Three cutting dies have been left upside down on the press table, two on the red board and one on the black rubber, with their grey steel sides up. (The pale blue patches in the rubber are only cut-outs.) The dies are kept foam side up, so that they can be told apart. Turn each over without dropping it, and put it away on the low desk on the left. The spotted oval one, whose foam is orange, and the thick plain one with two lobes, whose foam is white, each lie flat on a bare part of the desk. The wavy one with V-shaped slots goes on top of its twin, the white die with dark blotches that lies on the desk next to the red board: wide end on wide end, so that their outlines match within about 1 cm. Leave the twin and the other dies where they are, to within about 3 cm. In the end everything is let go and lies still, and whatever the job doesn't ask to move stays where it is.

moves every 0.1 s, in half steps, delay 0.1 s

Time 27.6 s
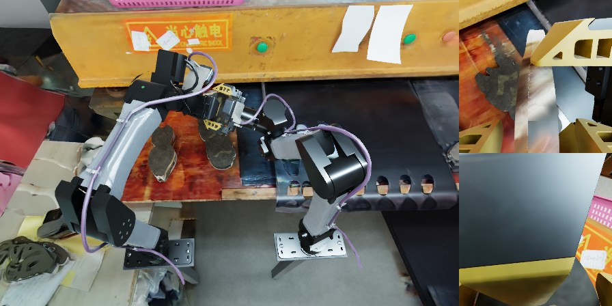C559 R479646374408476531539439569083 L483643376544573553584489446049

hold
L500498498500500500460
L500498498500500500460
L500498498500500500471
L500498498500502500480
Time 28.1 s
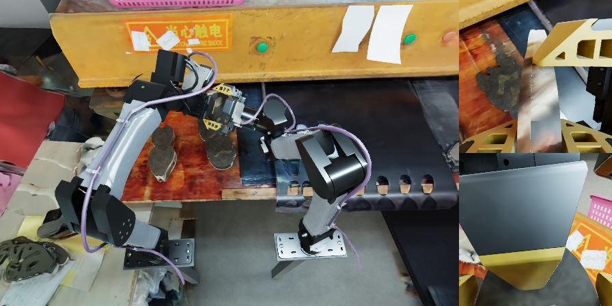C559 R479646374408476530539439569083 L483643376543573553584488447022

L500498498500502502480
L500498498500502502480
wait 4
R500502500498502500514
R500502500498502500512
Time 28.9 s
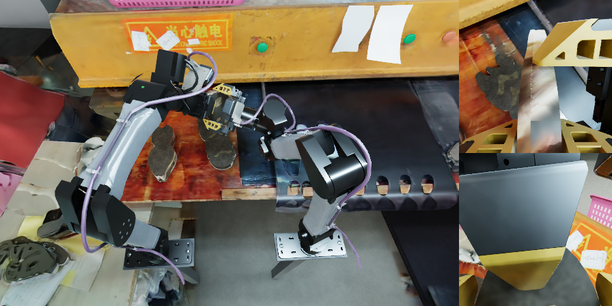C559 R479646374408476530539439569083 L483643376543573553584488447022

R500502500498502500511
R502508502 L502488502
R504508506494504498500 L504478502508502495490
R504508506494504500500 L506476502508502495490
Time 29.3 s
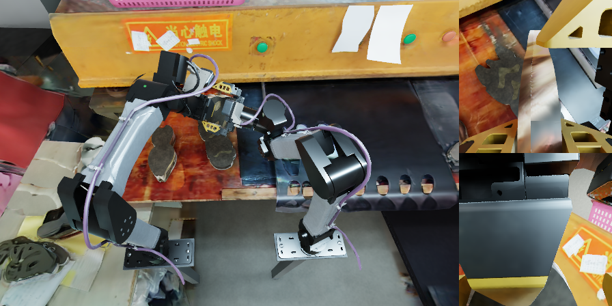C559 R479645373407475529538438568093 L482646376541576550584489447021

R506508504494504500500 L506476502508502495490
R510508501494504500500 L506476502508502495490
R527504492 L506478502508500495490
R540504479 L504478502508500495490
R552504469 L491480507508500495490
R554510466494498498500 L479480513510500497490
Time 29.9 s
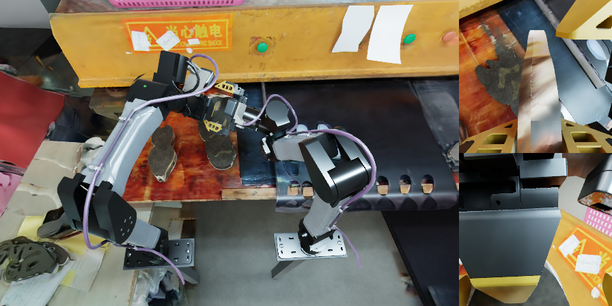C559 R483643371409473532541437565093 L482646376541576550584489447021

R536520470490494495500 L453482515516500501490
R520528475488490495500 L429482517522498505490
R508532476488488493500 L425484515522500507490
R503534478488488493500 L423492511523500512490
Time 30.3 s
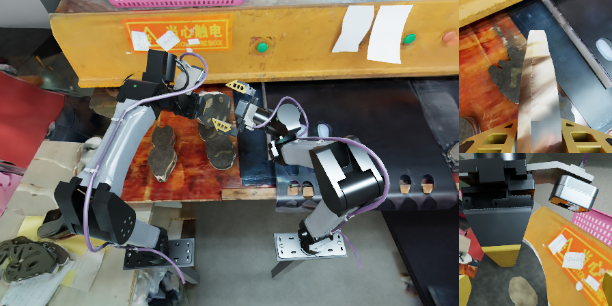C559 R488641370410472534544436564093 L472644377538574555586494449022

R501534480488488493500 L425498511523504512490
R501532480488488493500 L421502509523504514490
R501532482488488493500 L443496512521504509490
R501532482488488495500 L445492514523506512490
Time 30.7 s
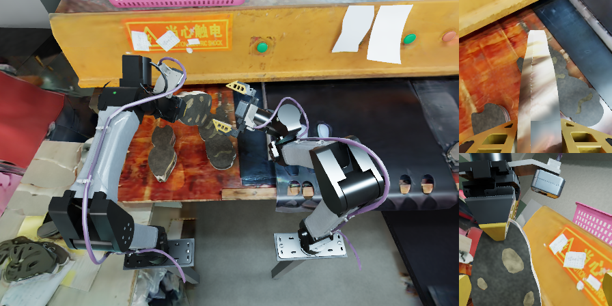C559 R488642370410473533543436564093 L458645377531574560588502452022

R499526484488490495500 L441490514525506512490
R499518488492492497500 L427494511527506514490
R498510494496496498500 L439494512523504512490
R500506498 L439494512523504514490
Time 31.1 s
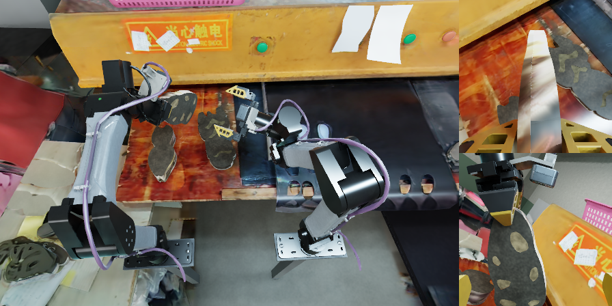C559 R488644367408476530539438569093 L447646376525572565588511453022

L439494512523506514490
L429496507525506514490
L441494508521504511490
L441494510521504515490
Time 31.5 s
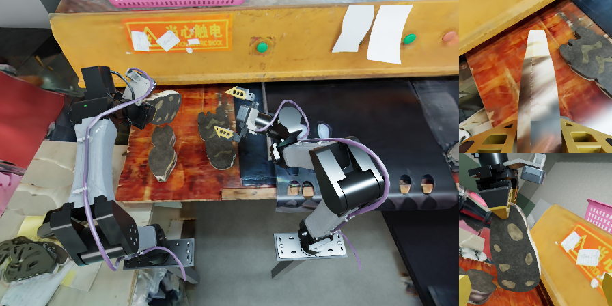C559 R488645367408476530538438569093 L435647376519570568588519456021

L439494510523506516490
L427500507523506518490
L439500508519504513490
R500500502 L439498508519506517490
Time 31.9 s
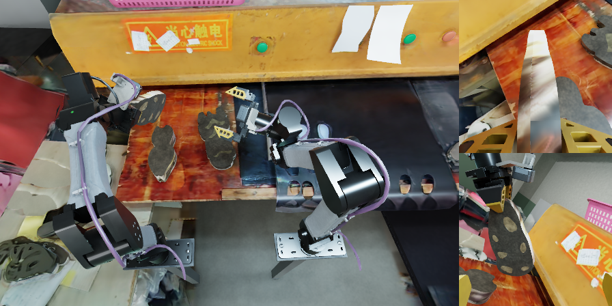C559 R488645367408476530538439569093 L424648374513569572587527458021

R498500502 L439500510521508517490
L427506509521508517490
L439508510517504515490
R488502501494506500500 L437512512515504517490
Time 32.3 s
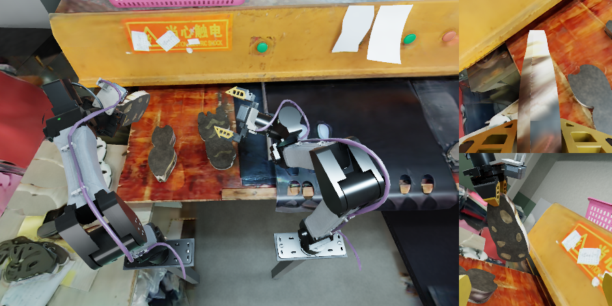C559 R488645367408476530538439569093 L415648373508566575585535460022

R478504503490512499500 L435518514515506517490
R472506502486516499500 L421526513515506519490
R474508500490512497500 L431528513511504515490
R470514504486516497500 L431530515511504517490
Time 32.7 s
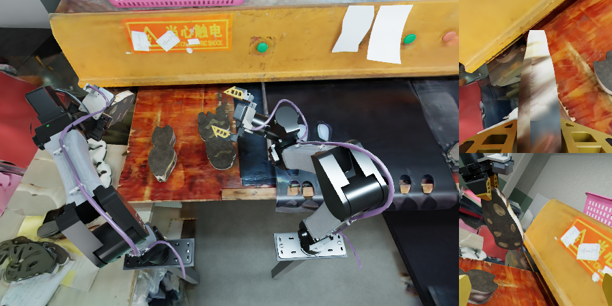C559 R486645367409478536541443571093 L402650371499563578582545464021

R464518506482520497500 L431530513511504517490
R452520503478522497500 L419532513513504519490
R464514504484520497500 L431528511511504517490
R469514510482522495500 L429530511511502519490
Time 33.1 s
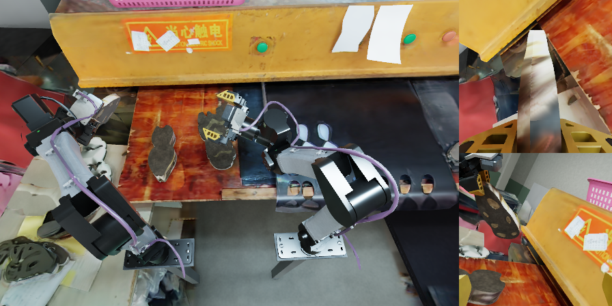C559 R479647366412484544545449573093 L391653370493561579578552467021

R467512512482526495500 L429530511511504521490
R457508507480526497500 L415536510510502523490
R464496506488520499500 L429532509509502519490
R467488512488522501500 L427536509509502521490
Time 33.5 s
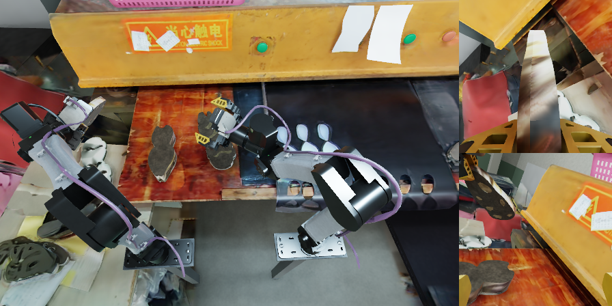C559 R474653365416495554550455574093 L380657369486559579574560469021

R465484516486524503500 L427536509508502523490
R453486511484526503500 L415540506508500527490
R461484509488520505500 L429536505508500523490
R463494512486522503500 L429540505506498524490
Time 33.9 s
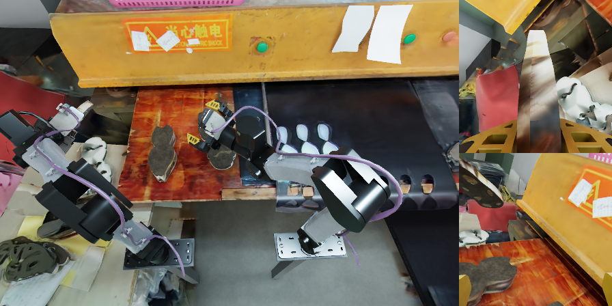C559 R469653366421500561556458572093 L372661369480558579569566470021

R461506515482524503500 L425540507506498526490
R449510513478524503500 L411546506506496530490
R457510511482518503500 L424540501504494526490
R461514513482522501500 L422544499502492528490
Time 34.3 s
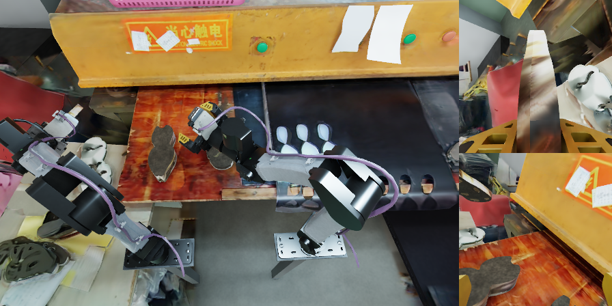C559 R463655366428507569563464569093 L361667368473555579563572471021

R459516513480524501500 L420544499502492532490
R447518508478524501500 L410552502502492536490
R455514507482518503500 L424546499502490530490
R459520507482520503500 L424550495500488532490
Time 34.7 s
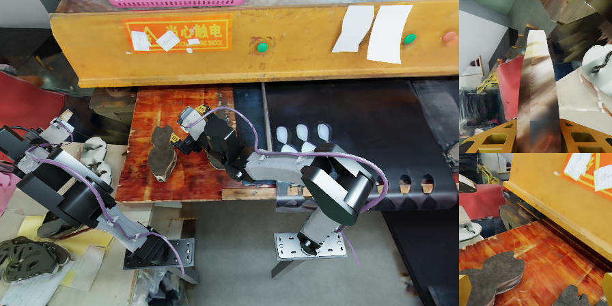C559 R459657367435515575569469566093 L352673368466553578556578472021

R459522509480524501500 L422548497498488536490
R447524506476524500500 L412554500497488542490
R456518503482518503500 L428542497500488534490
R462524505482520503500 L428542495498490534490
